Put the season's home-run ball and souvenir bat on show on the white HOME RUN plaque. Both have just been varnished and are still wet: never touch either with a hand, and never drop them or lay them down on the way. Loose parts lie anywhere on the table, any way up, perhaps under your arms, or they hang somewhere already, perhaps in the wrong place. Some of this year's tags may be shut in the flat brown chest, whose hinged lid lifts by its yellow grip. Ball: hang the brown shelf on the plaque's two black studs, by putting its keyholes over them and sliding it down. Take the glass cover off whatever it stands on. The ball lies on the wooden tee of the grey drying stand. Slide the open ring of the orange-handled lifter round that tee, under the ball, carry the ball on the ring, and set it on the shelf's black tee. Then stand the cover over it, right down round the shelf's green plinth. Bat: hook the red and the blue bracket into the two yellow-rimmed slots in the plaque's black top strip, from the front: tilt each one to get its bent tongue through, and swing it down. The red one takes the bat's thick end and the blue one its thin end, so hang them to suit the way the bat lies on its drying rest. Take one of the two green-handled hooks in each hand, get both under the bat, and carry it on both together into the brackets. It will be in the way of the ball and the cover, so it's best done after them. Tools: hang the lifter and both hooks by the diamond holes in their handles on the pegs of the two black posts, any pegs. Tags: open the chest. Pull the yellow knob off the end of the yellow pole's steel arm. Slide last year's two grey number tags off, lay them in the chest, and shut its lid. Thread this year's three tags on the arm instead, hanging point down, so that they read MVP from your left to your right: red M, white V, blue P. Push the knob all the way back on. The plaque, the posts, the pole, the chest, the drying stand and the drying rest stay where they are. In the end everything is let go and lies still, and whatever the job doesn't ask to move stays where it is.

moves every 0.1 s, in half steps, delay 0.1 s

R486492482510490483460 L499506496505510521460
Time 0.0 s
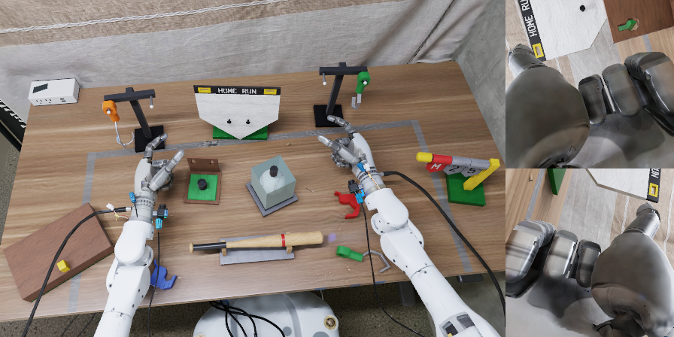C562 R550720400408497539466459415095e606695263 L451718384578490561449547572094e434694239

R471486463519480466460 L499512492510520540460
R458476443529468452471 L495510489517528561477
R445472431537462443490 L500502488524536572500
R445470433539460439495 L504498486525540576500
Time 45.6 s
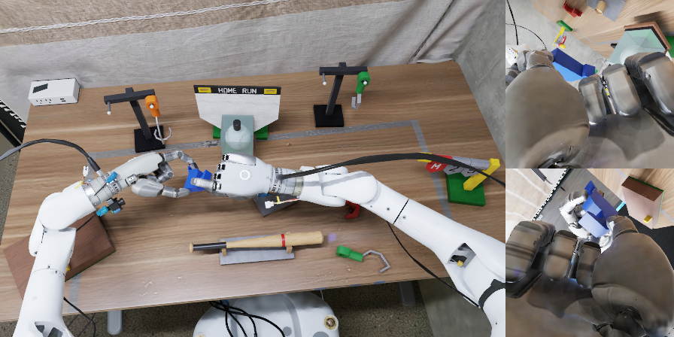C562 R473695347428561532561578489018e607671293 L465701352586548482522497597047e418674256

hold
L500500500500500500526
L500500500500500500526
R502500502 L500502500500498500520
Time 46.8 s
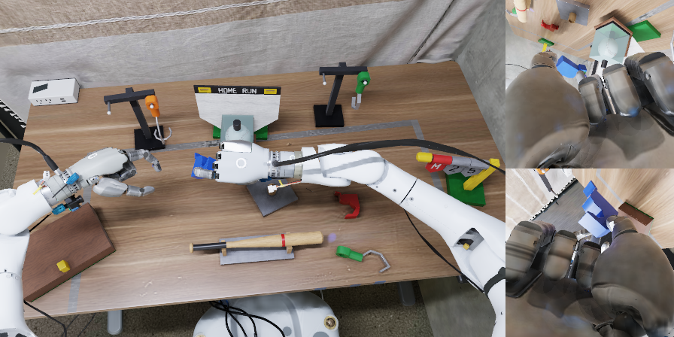C562 R474692359449572547582558501018e603660300 L440696348564577504522476594036e409666247

R462486606540522433490 L410516426559496569500
R466498594538528433490 L423522428554500562500e478496361
R469504590538534435490 L432524427548500558500e495512366
R479504578530530450490 L444526429541502552500e510524378
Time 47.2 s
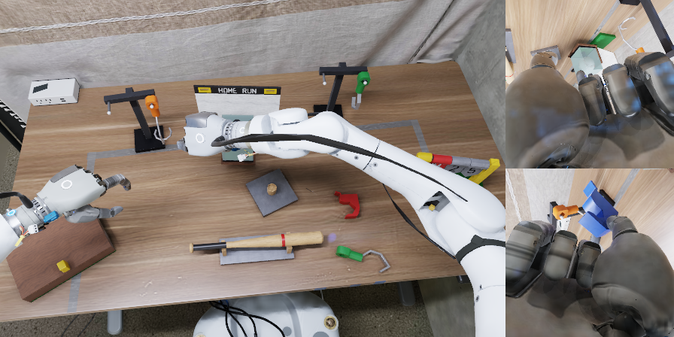C562 R469693381497569572599514490018e585648310 L424701337525590536537457582036e403664225

R490504567522524463490 L455528435534502545500
R503502563513514480490 L452546426537502552500
R502500555505506493490 L445560417543502563500e556542349
R505498533 L435580406546500573500e572528324
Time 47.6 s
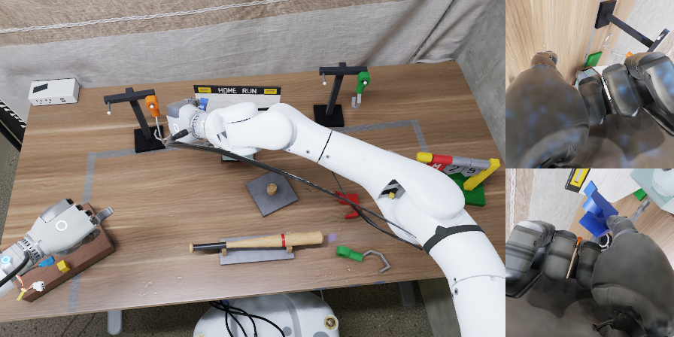C562 R467694392515561578598500481018e570642312 L412709326492581559555455570036e410671202

R506498513 L433600393543500579500e588516325
R500500500 L436616396539496578500e600516351
L439622404538492574500
L454604425533494565500
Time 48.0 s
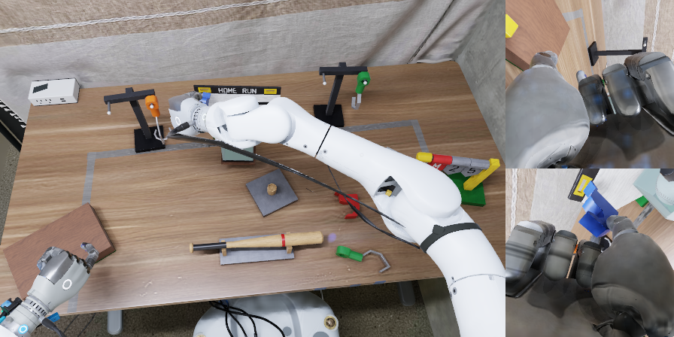C562 R468694394516561577598499480018e568641313 L394727311451542577574473561036e425677179

L460588442530494557500
L484548471518496529500e531522498
L499520492505498505500e502502502
L506498503
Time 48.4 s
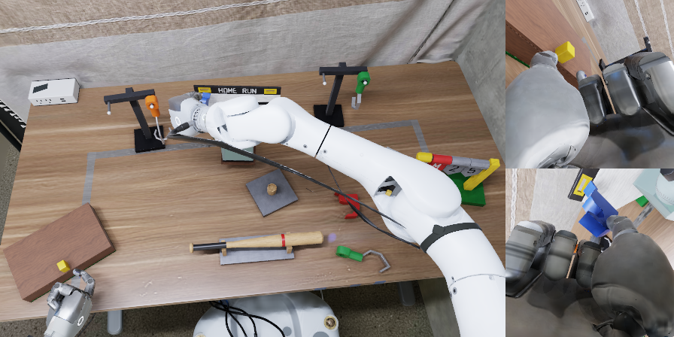C562 R468694394516561578598499480018e568640313 L389738304441518579577484561036e435682174

L504502499
L504502499
L504502499
L504502499
L504500499
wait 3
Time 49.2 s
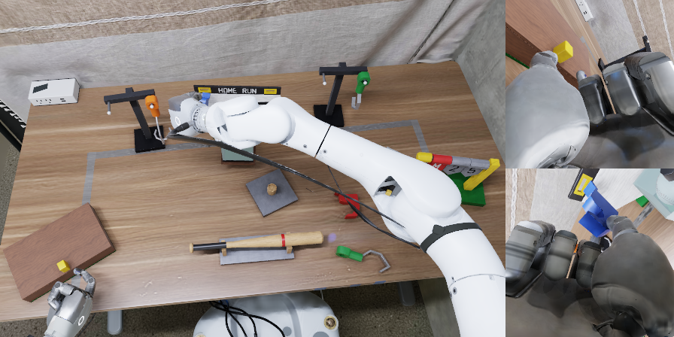C562 R468694394516561578598499480018e568640313 L389738304442518579578484561036e434682175

hold
R499498506 L490504517
R498496512502500498490 L479510533
R500496516 L476508537
R500500514 L481504532
R501500508 L484504524e476498523
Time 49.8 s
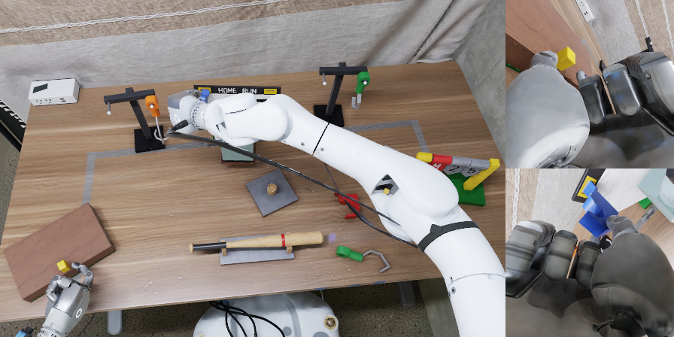C562 R468693396516560578598499480018e567639313 L386739309442518579578484561036e431683179

L485506520e475494521
L492504513500500502462
L497502506500500502462
R498500502 L498500502502500500487
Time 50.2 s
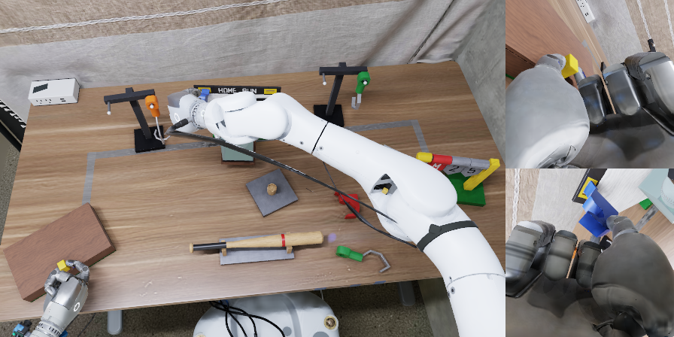C562 R467693396517560578598499480018e566639312 L384740311442518579578485561016e429683181

R494500501 L498498502502500500487
R492500501 L498498502500500500487
R492500501
R494500501
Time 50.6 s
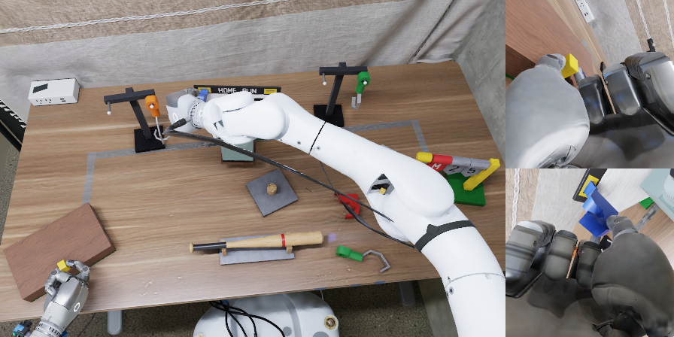C562 R466693397517560578598498480018e565639312 L384740311442518580578485560016e428682182

Le490492501
Le488490500
hold
R497498504
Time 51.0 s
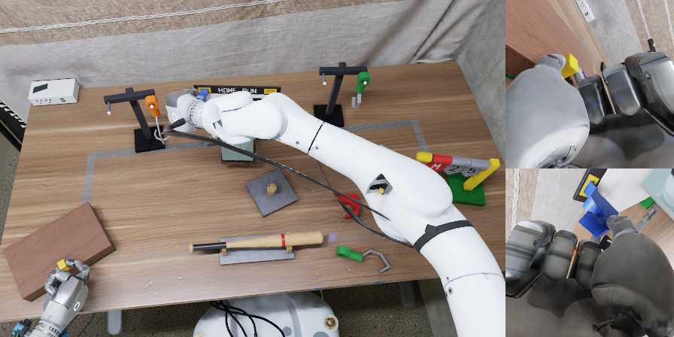C562 R466693397517560578598498480018e564638312 L384740312442518579578485560016e427682182

R499498508
R501496508
R499496506
R503502507504494499490
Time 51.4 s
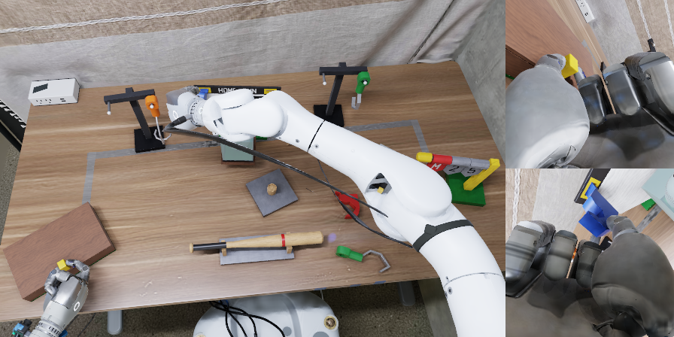C562 R467693398517560578598498480018e564638312 L384740312442518580578485560016e427682182

R505508505508490497490
R504512501514490498490
R503516496518492499490
R503522494521492497490
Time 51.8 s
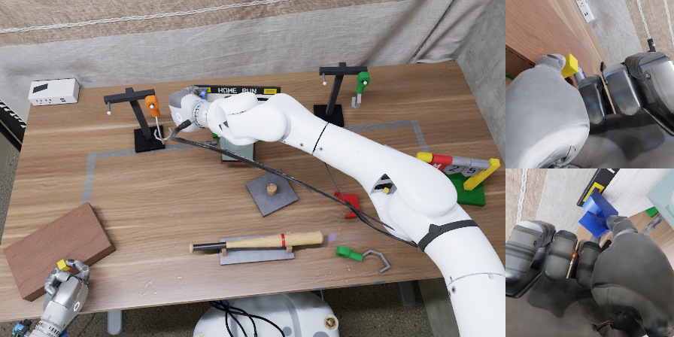C562 R468694400513551585599498485018e568640312 L384740311442518580578485560016e427681182

R503522494521492497490
R503522494521492497490
R503522494520492499490
R505524495520494499490 Le492492501
